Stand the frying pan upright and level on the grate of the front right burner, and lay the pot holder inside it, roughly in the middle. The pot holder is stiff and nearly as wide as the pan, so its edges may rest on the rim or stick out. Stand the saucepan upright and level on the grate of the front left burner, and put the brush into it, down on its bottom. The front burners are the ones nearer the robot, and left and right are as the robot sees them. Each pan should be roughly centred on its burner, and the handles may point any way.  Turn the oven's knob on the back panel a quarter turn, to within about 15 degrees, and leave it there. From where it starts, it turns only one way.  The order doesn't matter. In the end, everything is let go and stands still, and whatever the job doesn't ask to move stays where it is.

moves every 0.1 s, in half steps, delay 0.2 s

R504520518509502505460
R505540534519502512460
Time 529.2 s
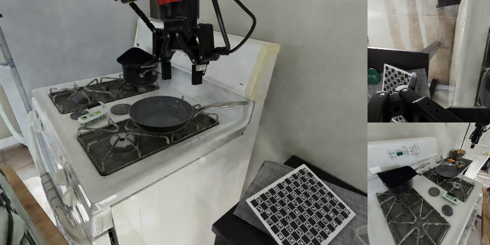C532 R500543355506598479433519571088e396453306

R509562551530504517460
R515576561534502521465
R515566553530502517474
R515566555530502517483
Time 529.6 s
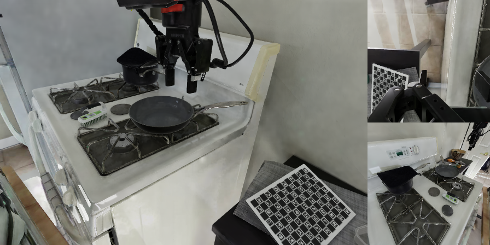C532 R500547358502599486433512573066e398453307

R515566561532502519493
R515554555529500515500
R519554553527500516500
R521548550525500514500
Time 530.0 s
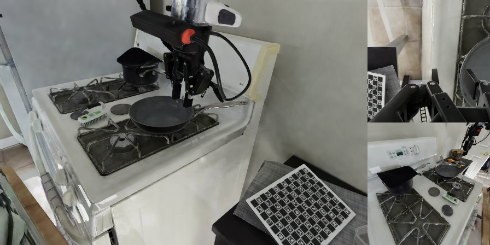C532 R501559367490599503435491576040e407453312

R520544548525500512500
R520538542521500510500
R519532534519500508500
R519524530515500507500
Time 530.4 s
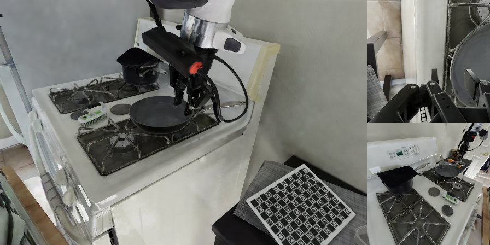C532 R502567373482597516437476574040e413454317

R516520527514500505500
R516516525512500503500
R514514523510500501500
R514514521510500501500
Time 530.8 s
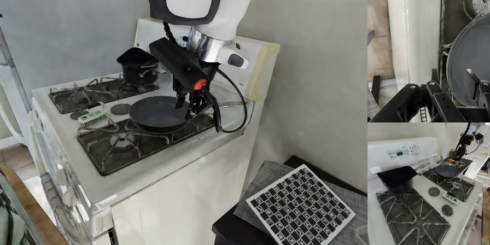C532 R502571377478595522439468573040e417455320

R514512521510500501500
R514510517510500501500
R515506513508498499500
R515504509
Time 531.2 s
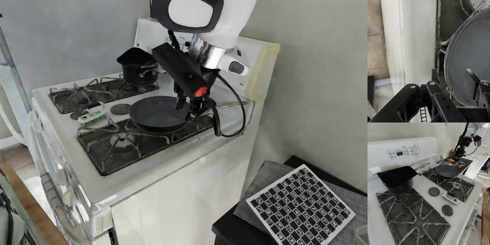C532 R503573379476593526441464572040e420456322

R513500507
R511498507
R511498507
R510498505
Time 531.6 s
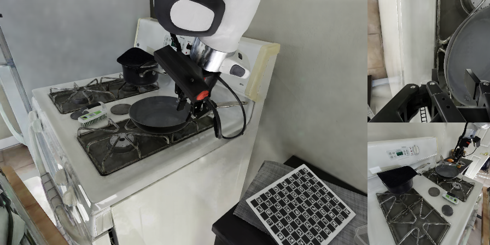C532 R503574380475593527440463571040e421456323

R509500505
R506500503
R502502504
hold
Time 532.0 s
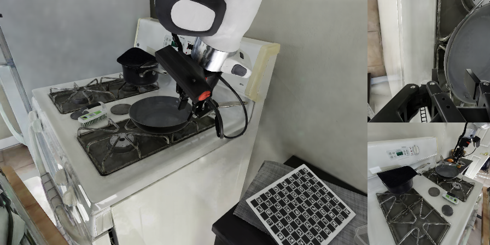C532 R504573380476593529440463571040e421456323

hold
hold
hold
hold
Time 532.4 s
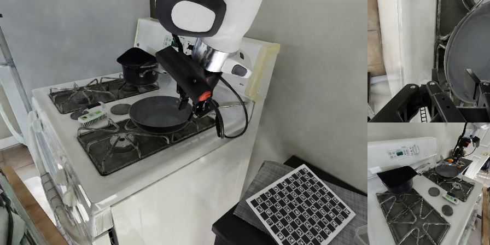C532 R504574381476593529440463570040e421456324

R493520509
R483540518
R478558522
R472570523
R472572521
R473566516
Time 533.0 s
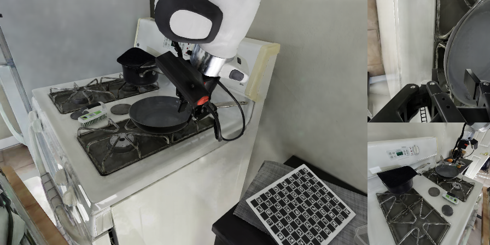C532 R504578383476593529440462571040e423457325

R479548510
R482528504
R486512501
R488502499
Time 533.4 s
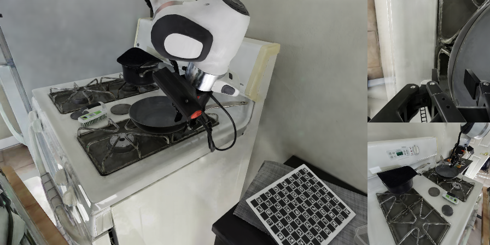C532 R501587386476593528440463571040e426459329

R488498499
R488498499500498500460
R488498499500498500460
R488498499500498500462
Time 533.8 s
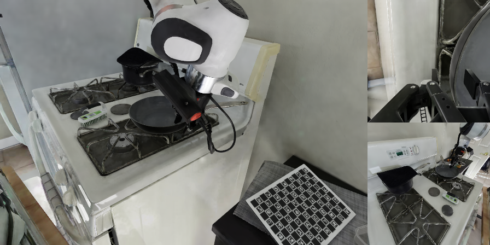C532 R501588386476593528440463571039e426459330

R490498497500500500472
R493498495500500500481
R495496494500500500491
R497494494500500500491
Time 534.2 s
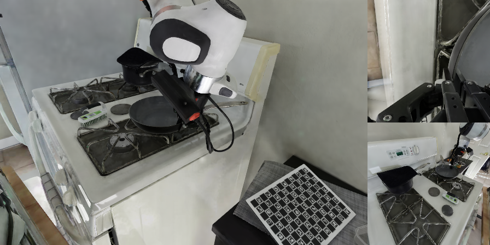C532 R500589387476593528439463570009e426459330

R498494496500500500491
R500494496
R502494498
R502494500
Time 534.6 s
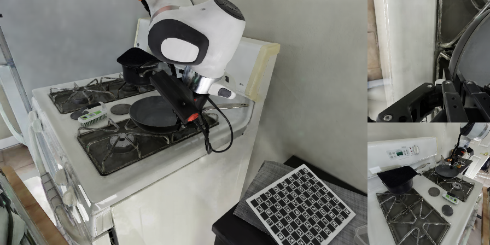C532 R500589386476593528440463570009e426459330

R502496500
R498480498
R496464496
R491448495
R487436493
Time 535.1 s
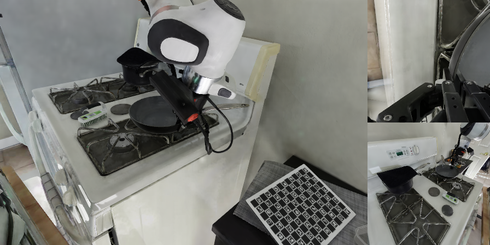C532 R500588386476593528439463570009e425458329

R486444495
R486458497501504506491
R488474499501504506491
R490484499499504506491
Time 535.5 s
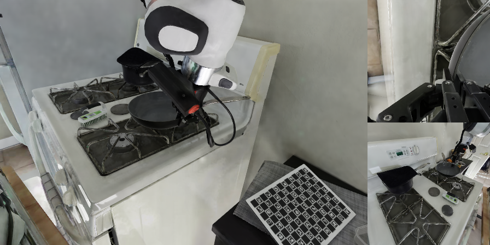C532 R500583385478593528437464569009e422457326

R490490501499504506491
R492488501499504506491
R494488503499502506491
R498488502
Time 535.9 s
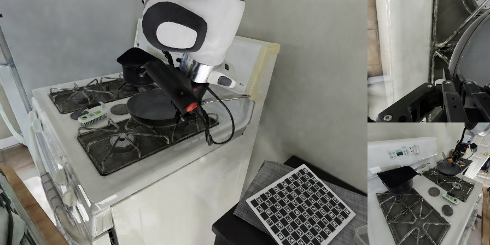C532 R499582384477593529438463570009e421456325

R502490502
R506494503
R508498503
R506502503
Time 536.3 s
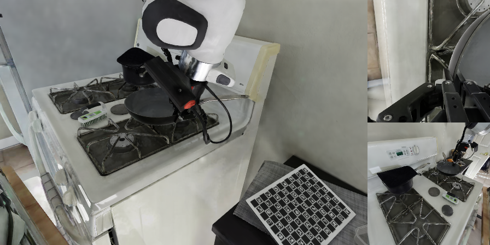C532 R497580384475593528439462570009e420456324

R504504502
R502506502
R502506502
R502506502
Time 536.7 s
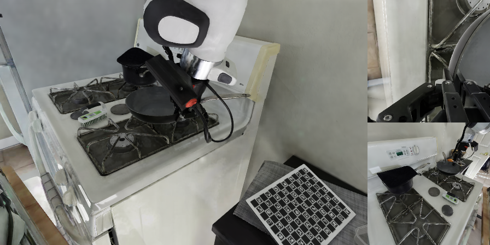C532 R498579384475593529440462570009e420456324

R479506490
R456504476
R430502462
R409498450
R401490447
R397486445503502494491
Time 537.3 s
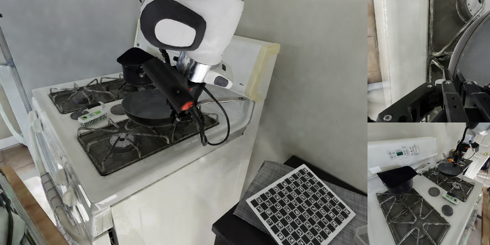C532 R494581382473593527439462570009e419456323

R401486447505504491491
R409488450505504491491
R435492464505504491491
R451504468505504490491
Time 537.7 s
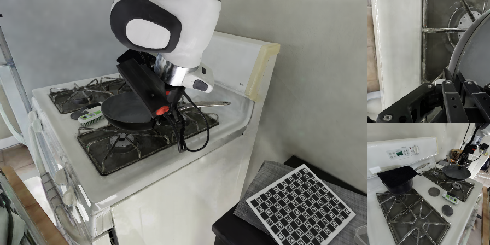C532 R481581375471592526440462570009e411454315

R464516475503504490491
R470524477503504490491
R478522480503504492491
R487520485503504492491
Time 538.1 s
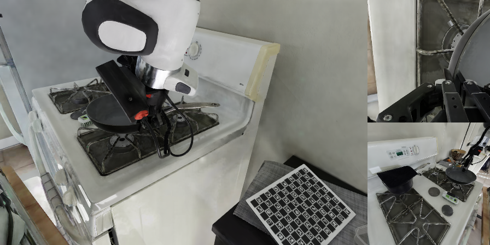C532 R473581372472592527440461570009e404453309

R493518491503502492491
R497518494505502491491
R500520496505502491491
R500522496505502491491
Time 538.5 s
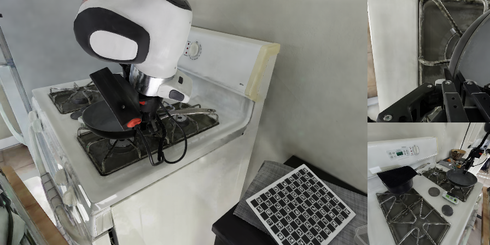C532 R471584370472592526440462571009e404453308

R500526498505500493491
R502522500505500493491
R502518502505500493491
R502514504507500493491
